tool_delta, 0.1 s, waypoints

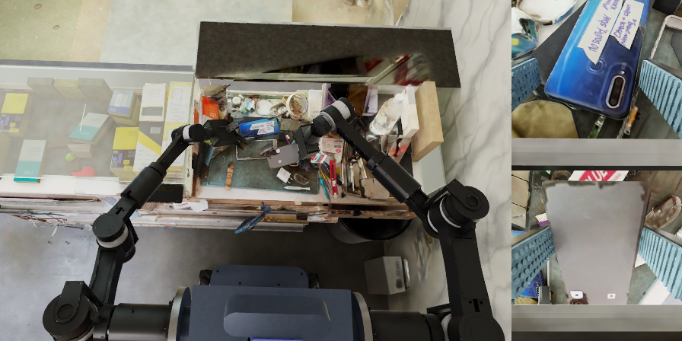R 167 1224 480, -7 99 16, 24 17 -96, 71. L -19 1307 608, 62 68 39, 50 4 -86, 82. Camera 1330, 1 95 32, 100 -1 0

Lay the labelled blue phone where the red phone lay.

R500500500500500500459 L502500500500500499502
